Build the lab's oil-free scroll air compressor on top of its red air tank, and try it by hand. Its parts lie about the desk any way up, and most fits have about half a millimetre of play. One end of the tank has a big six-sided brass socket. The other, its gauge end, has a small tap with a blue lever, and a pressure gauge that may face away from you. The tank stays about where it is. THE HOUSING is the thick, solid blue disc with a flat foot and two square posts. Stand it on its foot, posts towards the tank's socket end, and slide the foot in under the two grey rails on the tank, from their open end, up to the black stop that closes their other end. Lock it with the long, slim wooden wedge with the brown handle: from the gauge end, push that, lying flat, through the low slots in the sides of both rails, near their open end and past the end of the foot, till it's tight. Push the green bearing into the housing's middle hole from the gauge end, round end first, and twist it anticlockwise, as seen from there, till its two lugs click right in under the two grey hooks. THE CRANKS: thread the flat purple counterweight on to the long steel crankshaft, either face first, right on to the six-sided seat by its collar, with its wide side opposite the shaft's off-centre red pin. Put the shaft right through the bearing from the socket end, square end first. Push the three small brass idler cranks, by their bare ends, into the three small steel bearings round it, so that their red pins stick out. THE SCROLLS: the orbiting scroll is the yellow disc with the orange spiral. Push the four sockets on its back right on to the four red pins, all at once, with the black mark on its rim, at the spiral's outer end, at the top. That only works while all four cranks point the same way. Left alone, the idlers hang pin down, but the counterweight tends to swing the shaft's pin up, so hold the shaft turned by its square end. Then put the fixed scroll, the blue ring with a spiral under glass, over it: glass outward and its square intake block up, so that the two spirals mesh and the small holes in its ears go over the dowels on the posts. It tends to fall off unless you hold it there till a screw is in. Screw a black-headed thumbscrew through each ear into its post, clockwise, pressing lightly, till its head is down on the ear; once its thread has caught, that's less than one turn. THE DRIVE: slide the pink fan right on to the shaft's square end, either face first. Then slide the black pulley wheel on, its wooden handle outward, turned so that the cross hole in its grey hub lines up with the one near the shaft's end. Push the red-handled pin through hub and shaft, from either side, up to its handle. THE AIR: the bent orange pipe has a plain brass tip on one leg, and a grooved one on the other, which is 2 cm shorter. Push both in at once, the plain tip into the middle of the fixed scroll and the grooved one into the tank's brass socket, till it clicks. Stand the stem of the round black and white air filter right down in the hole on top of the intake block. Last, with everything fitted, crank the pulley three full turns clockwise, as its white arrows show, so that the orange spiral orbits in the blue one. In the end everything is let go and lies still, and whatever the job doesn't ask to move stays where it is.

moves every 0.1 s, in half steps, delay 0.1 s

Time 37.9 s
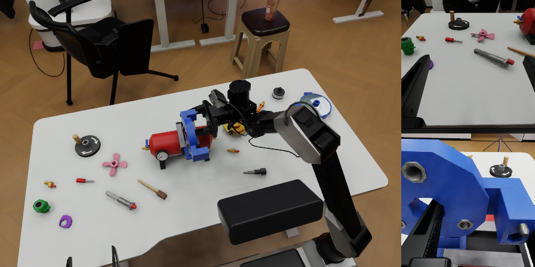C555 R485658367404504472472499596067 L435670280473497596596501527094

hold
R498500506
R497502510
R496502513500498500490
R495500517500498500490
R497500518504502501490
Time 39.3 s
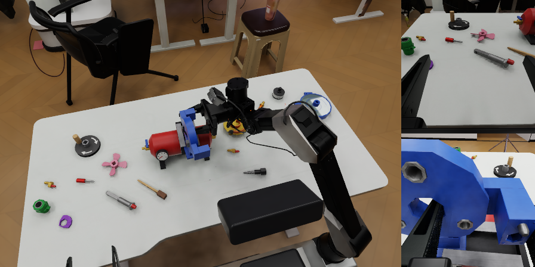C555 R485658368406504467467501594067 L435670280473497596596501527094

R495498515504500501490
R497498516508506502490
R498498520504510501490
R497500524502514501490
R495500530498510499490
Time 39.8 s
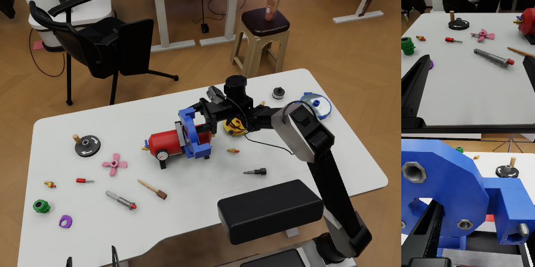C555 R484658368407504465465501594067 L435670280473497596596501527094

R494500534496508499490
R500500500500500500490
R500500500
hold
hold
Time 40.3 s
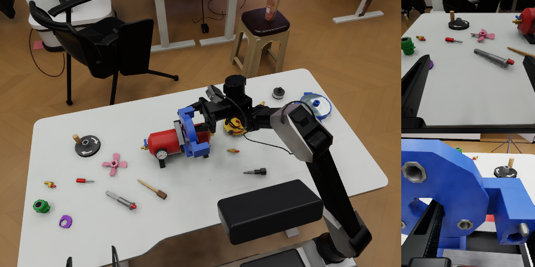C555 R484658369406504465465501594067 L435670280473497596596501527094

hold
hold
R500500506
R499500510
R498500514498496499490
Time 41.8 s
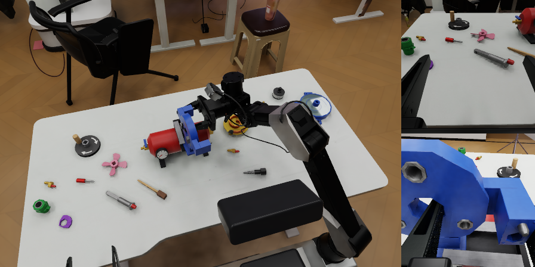C555 R483658370408504461461501592067 L435670280473497596596501527094

R496500513500498500490
R495500515500498500490
R495500515502502501490
R498498514506506502490
R497500518504510501490
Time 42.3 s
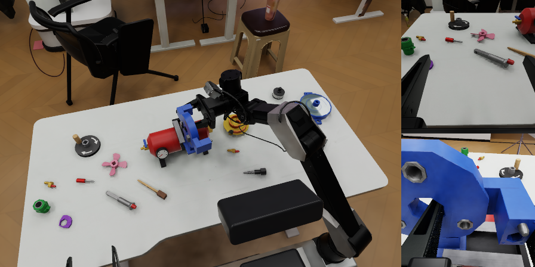C555 R483658371409503458458501591067 L435670280473497596596501527094

R497500524500514500490
R495500530498512499490
R494502534496508499490
R495502532497508497490
R498500529501506498490
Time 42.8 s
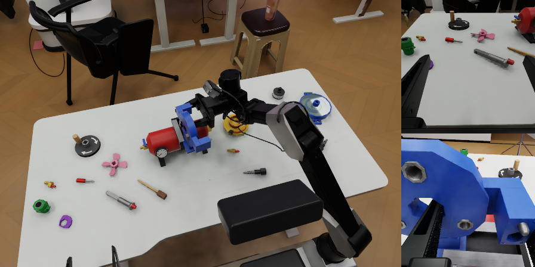C555 R482658373410502457457502590067 L435670280473497596596501527094

R498500527502504499490
R500500527504508499490
R500498527506512500490
R499500531504516501490
R499500537500518500490
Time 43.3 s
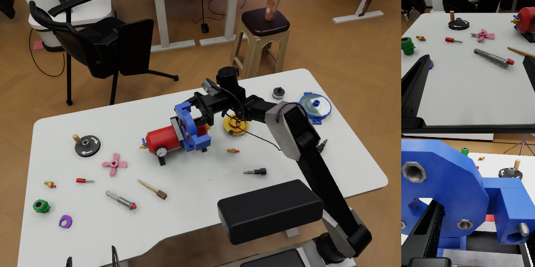C555 R482658373410503456456502590067 L435670280473497596596501527094

R498500541498516499490
R500502544497512497490
R501502540497512497490
R504500537501508498490
R504500535502506499490
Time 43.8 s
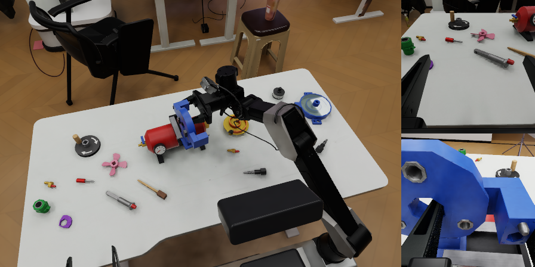C555 R480658376410503456456502590067 L435670280473497596596501527094

R504500535504510499490
R504498535508514500490
R505500539504518499490
R504500543500520500490
R502500549498518499490
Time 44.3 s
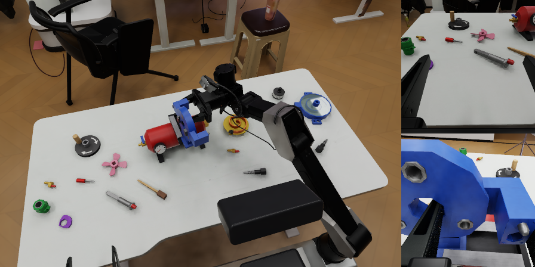C555 R480658377411503455455502590067 L435670280473497596596501527094

R504502551497514497490
R505502545497512497490
R500500500500500500490
R500500500
R501500504
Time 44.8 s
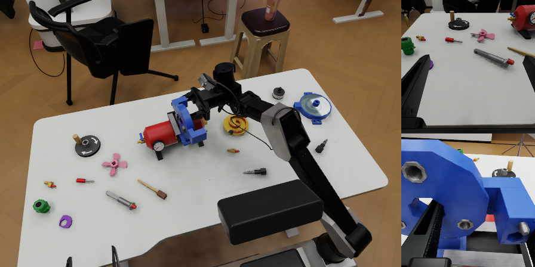C555 R479658379410502456456502590067 L435670280473497596596501527094

R501500504
R501500504
R501500504
R500500508
R498500512
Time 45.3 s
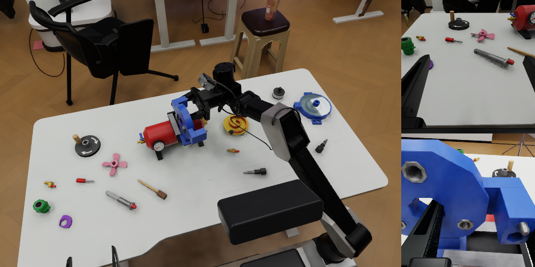C555 R479658379411502455455502589067 L435670280473497596596501527094

R497500516498500499490
R497500518498498499490
R497500518502502501490
R499500516506508500490
R498500520504512499490
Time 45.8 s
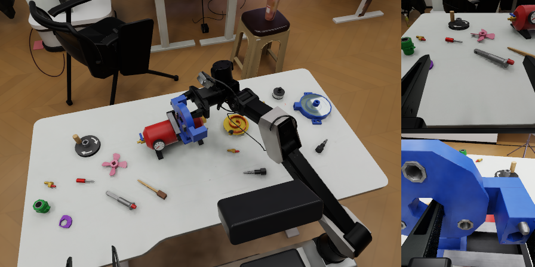C555 R479657380412502452452502588067 L435670280473497596596501527094

R498500527499516498490
R497502530496512499490
R496502534494508498490
R497502530497508497490
R501502525501508496490
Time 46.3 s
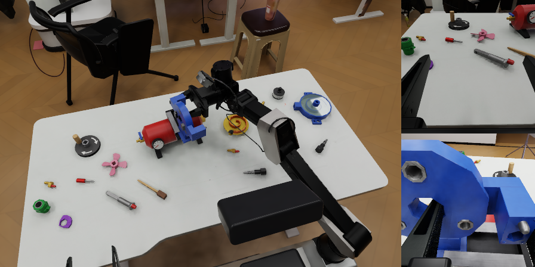C555 R478657381412500453453503588067 L435670280473497596596501527094

R503500524503508497490
R503500524503508497490
R501500523503508497490
R501502523503508497490
R503500524501508496490
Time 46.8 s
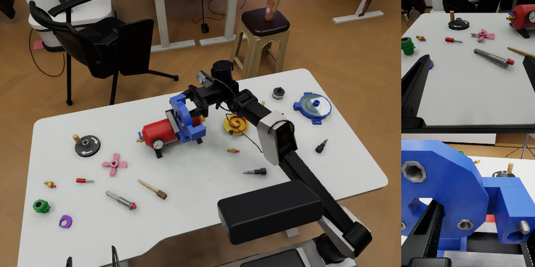C555 R478657381412500453453502588067 L435670280473497596596501527094

R501500523501508496490
R501502523501508496490
R501502523501508496490
R501500523503508497490
R501502517498508499490
R499502510498504501490
R498502514498502501490
R499502516497502503490
R500502515
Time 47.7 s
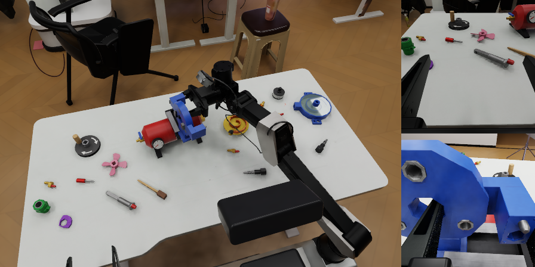C555 R477657381412499452452503588067 L435670280473497596596501527094

R500504515
R500504515498506499490
R500504515498506499490
R500504513501506498490
R500504513501508498490
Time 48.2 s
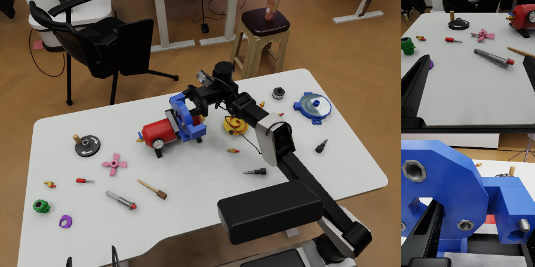C555 R477657382413498451451503587067 L435670280473497596596501527094

R500502513499506498490
R500504515498506499490
R500504513
R500502513500506500490
R500502513500506500490
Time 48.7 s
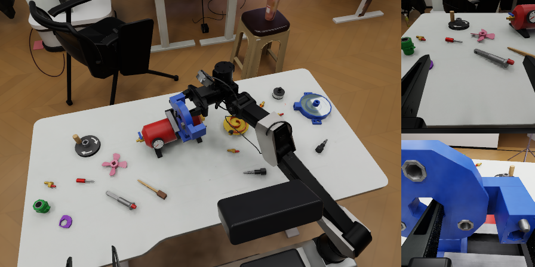C555 R477657382413498451451503587067 L435670280473497596596501527094

R500502513500506500490
R500504513501506498490
R500504513501506498490
R500502513499506498490
R500502513498506499490
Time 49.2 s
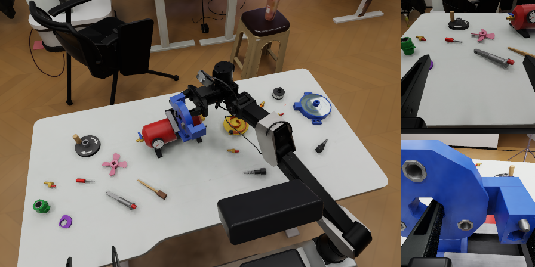C555 R477657382413498451451503587067 L435670280473497596596501527094

R500502513498506499490
R500504513500506500490
R500504513501506498490
R500504513501506498490
R500502513499506498490
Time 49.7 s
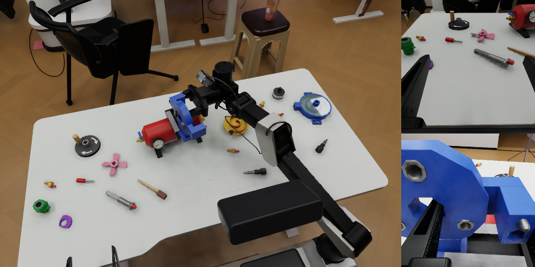C555 R477657382413498451451503587067 L435670280473497596596501527094

R500502513498506499490
R500502513500506500490
R501502511
R501502511
R501502511
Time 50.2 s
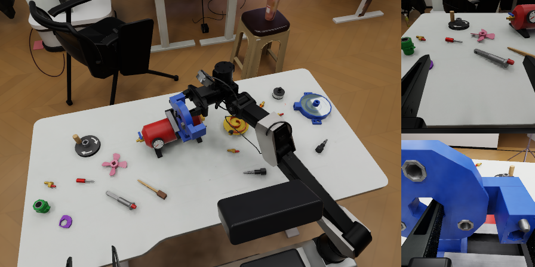C555 R477657382413498451451503587067 L435670280473497596596501527094

R500502515
R498504520
R501504517498508499490
R501504517500508500490
R501502517500508500490
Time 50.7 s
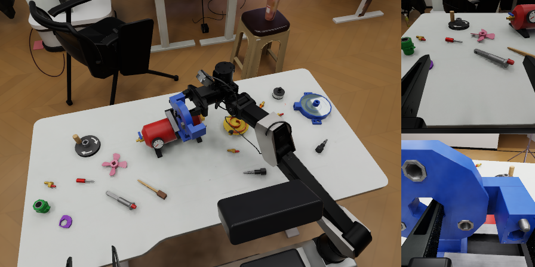C555 R477657382413497451451503587067 L435670280473497596596501527094

R502504515500508500490
R502504515500508500490
R502504515498508499490
R501502517498508499490
R502502515500508500490
R502504515500508500490
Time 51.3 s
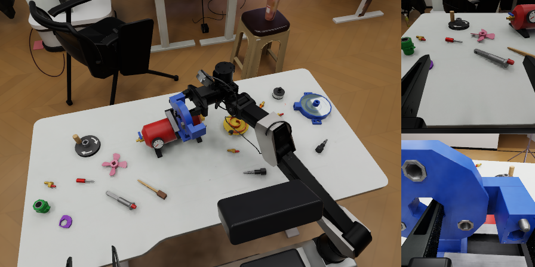C555 R477657382413497451451503587067 L435670280473497596596501527094

R502502513500510500490 L502492501499500496500
R503502511502510501490 L502482501498502491500
R505502510502512501490 L503468505499502483500
R505502510504512501490 L508460509497506476500
R506502508504510501490 L506446514495504469500
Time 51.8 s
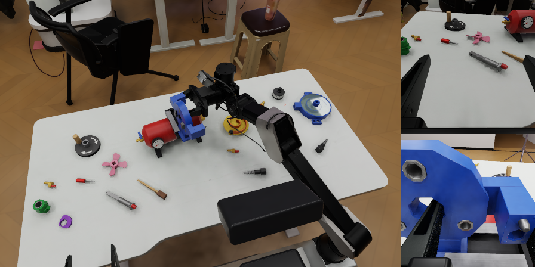C555 R477657382411497455455502589067 L436665280474500597596491526094

R507502504504508501490 L507436519494506465500
R509502492502500501490 L504434528491504462500
R509502492502500501490 L506436535491506462500
R509502492 L504440543490502464500
R506502493 L509442547490504464500
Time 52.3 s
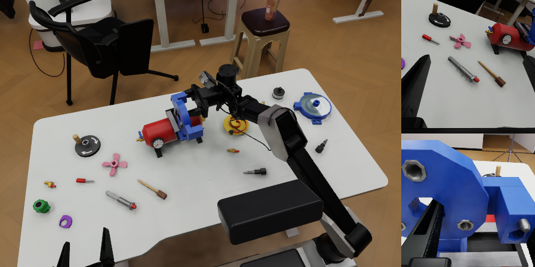C555 R478657383408497461461500592067 L437651286479512597590464524094

R506502493 L503448553488500463500
R506502495 L504452557488498463500
R506502495 L506460564486498462500
R506502495 L511462568486500464500
R506502495 L505478545490500478500
